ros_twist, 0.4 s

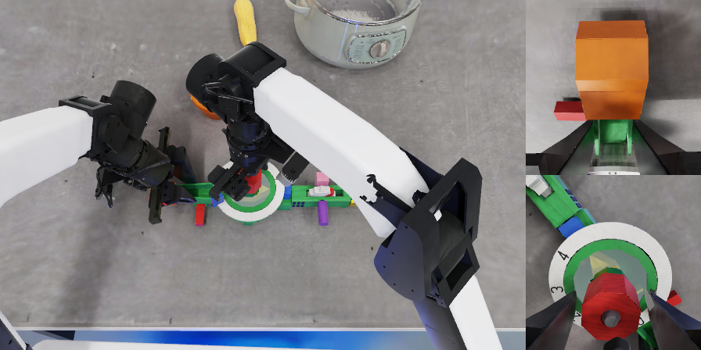R 318 20 93, -1 -1 -100, -82 58 0, 54. L 318 118 36, 0 -52 -85, 100 3 -1, 27. Camera 4 -1 706, 46 0 -89, 3 -100 2

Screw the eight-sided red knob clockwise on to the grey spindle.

right_twist: {linear: {x: -0.001, y: 0.001, z: 0.001}, angular: {x: -0.01, y: -0.02, z: 2.00}}
right_gripper: {position: 0.055}
left_twist: {linear: {x: 0.000, y: 0.000, z: 0.000}, angular: {x: 0.00, y: 0.00, z: 0.00}}
left_gripper: {position: 0.000}
